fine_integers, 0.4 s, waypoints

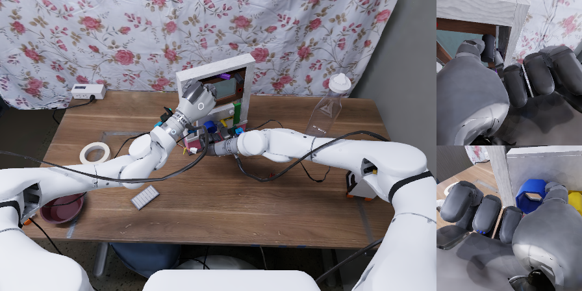R 652 40 173, 90 43 -2, 32 -65 69, 45, tips -43 -141 234, -40 -199 236, -13 -144 135, 8 -147 132, 29 -154 129. L 661 64 348, 96 16 -24, 29 -64 71, 16, tips -56 152 223, -58 178 224, -25 147 126, -5 153 128, 13 161 121. Camera -9 17 968, 59 -1 -81, 1 -100 2
65199,3984,17302,17245,11836,20328,4473,-4301,-14093,23439,-4043,-19855,23630,-1270,-14356,13458,785,-14700,13169,2857,-15373,12891,66131,6367,34805,19464,10457,16338,1626,-5630,15233,22265,-5758,17848,22383,-2493,14733,12596,-513,15347,12813,1278,16078,12053

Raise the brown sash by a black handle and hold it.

66343,4518,17076,17252,11864,20326,0,-4317,-14048,23445,-4033,-19830,23628,-1274,-14363,13449,784,-14700,13169,2857,-15373,12891,66127,6367,34761,19424,10463,16391,0,-5610,15249,22256,-5739,17802,22369,-2494,14733,12595,-513,15347,12812,1278,16078,12053
